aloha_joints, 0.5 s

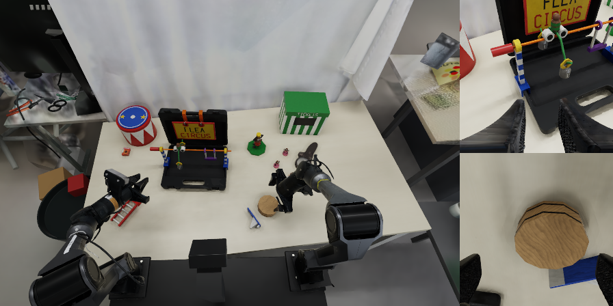R joints -2 89 -41 26 47 70, 240 -223 82, 4 32 -95, -100 -6 -6, 97. L joints 27 69 -19 86 -46 -53, 286 263 181, 78 -41 -47, -46 -89 0, 28. Camera -112 -33 950, 54 -3 -84, -5 -100 0
[0.478, 1.198, -0.329, 1.509, -0.808, -0.926, 0.29, -0.043, 1.553, -0.708, 0.460, 0.815, 1.230, 0.97]

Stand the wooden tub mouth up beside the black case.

[0.478, 1.198, -0.329, 1.509, -0.808, -0.926, 0.29, -0.056, 1.575, -0.701, 0.478, 0.848, 1.233, 0.98]
